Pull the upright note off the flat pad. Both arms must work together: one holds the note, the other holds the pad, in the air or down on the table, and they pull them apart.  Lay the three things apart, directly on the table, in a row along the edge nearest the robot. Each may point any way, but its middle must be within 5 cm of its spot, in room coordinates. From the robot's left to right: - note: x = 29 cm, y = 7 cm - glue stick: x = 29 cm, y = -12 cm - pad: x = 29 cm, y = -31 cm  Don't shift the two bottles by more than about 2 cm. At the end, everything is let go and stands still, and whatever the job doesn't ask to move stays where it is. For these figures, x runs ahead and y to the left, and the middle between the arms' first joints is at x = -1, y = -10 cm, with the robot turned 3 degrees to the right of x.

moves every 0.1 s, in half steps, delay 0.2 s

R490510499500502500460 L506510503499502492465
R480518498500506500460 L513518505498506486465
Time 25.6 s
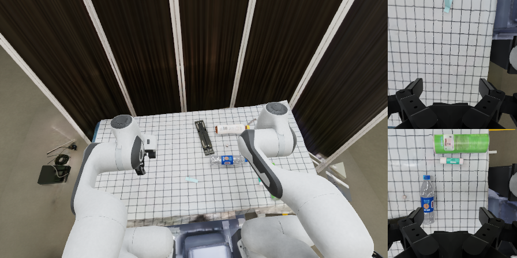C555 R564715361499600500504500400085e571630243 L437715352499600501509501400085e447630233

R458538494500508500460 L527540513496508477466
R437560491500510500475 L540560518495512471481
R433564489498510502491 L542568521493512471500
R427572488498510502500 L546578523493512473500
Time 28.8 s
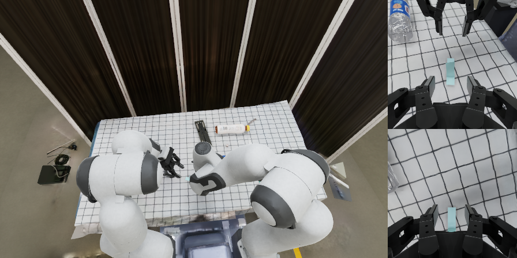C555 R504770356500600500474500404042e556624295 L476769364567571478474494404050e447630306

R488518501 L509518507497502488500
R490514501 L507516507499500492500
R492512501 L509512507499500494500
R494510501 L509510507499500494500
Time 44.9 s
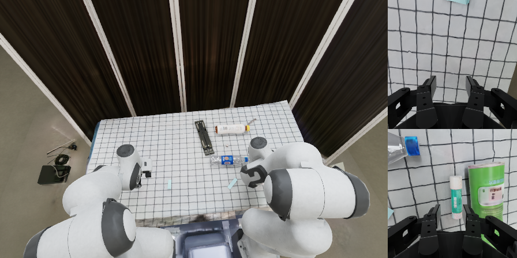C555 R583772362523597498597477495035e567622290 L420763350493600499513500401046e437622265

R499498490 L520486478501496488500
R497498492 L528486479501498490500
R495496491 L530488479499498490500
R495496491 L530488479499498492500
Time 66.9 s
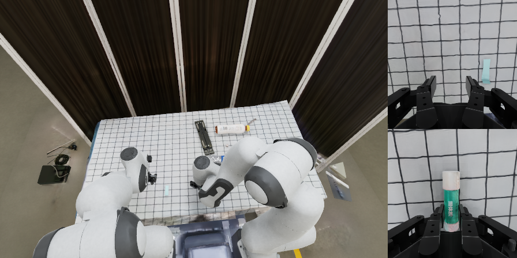C555 R505784345501600499600499499020e554628307 L431763347500600500600500499046e443622262

R483502504
R483502504
R486502502502500500528
R490502499502500500528
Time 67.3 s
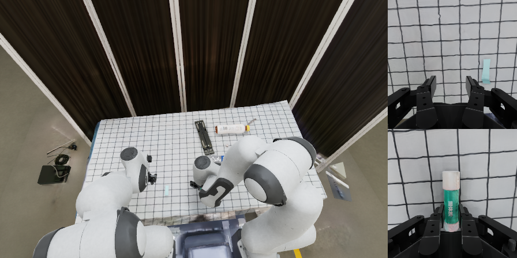C555 R504785346501600499600499499020e554629309 L431763347500600500600500499046e443622262

R494498499500500500528
R498494500500500500518
R502482500500500500505
R504472500
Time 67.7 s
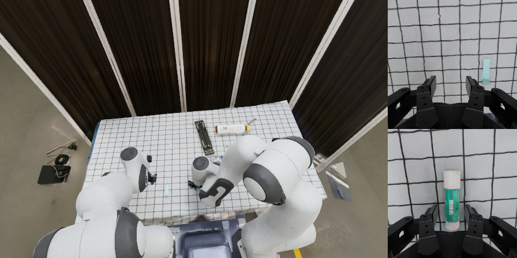C555 R502785346500600500600500499046e554629309 L431763347500600500600500499046e443622262

R517442506
R533416516
R561394531505498494500
R584382539507498493500
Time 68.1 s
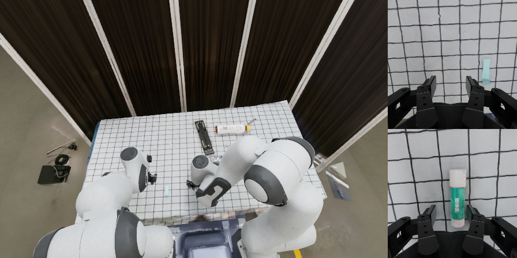C555 R500782346497600497600503498048e554628306 L431763347500600500600500499046e443622262

R596388538509498491500
R599400535509500493500
R586428521507500495500
R570452507
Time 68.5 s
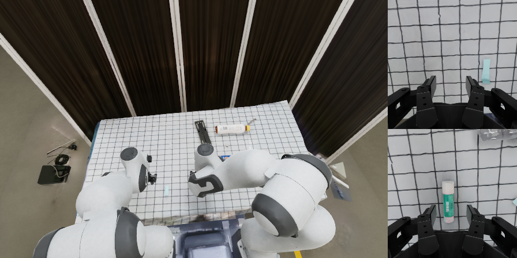C555 R507768353498600498600502498048e555624289 L431763347500600500600500499046e443622262

R545476491
R530488483
R520494478
R518496478
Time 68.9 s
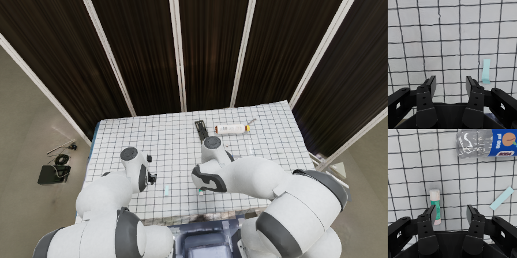C555 R514761358500600501600500498048e557623279 L431763347500600500600500499046e443622262

R518494478
R518494480
R516492484
R513490489
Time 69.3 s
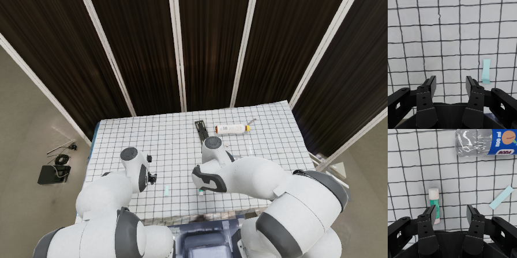C555 R515761357500600500600500498048e557623278 L431763347500600500600500499046e443622262

R507492495
R500494498
hold
R496502500
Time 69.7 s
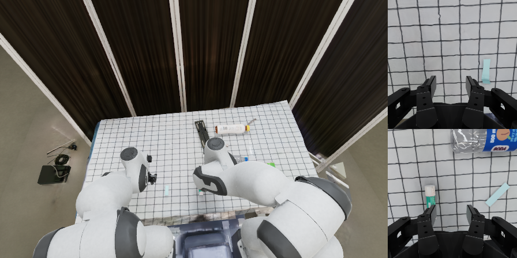C555 R517760355500600500600500498048e557623274 L431763347500600500600500499046e443622262

R496504500
R498504502
R498504502
R498504502
R498504502
R498504502
R498504502
R498504502
R498504502
R498504502
R498504502
R498502504
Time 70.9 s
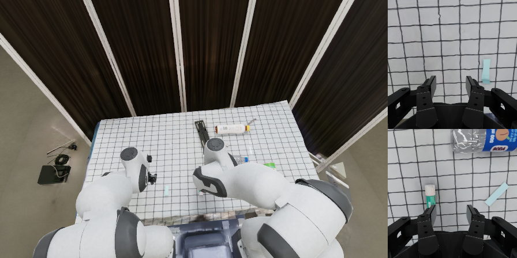C555 R517760355500600501600500499048e556623273 L431763347500600500600500499046e443622262

R498500504
R497498506
R497498506
R497498506
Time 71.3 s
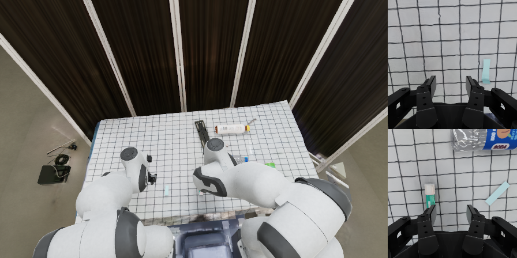C555 R517760354500600500600500499048e556623274 L431763347500600500600500499046e443622262

R498500504
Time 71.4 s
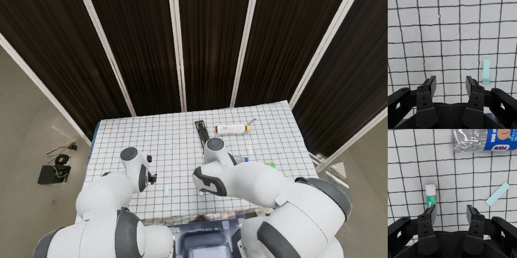C555 R517760355500600500600500498048e557623274 L431763347500600500600500499046e443622262

done
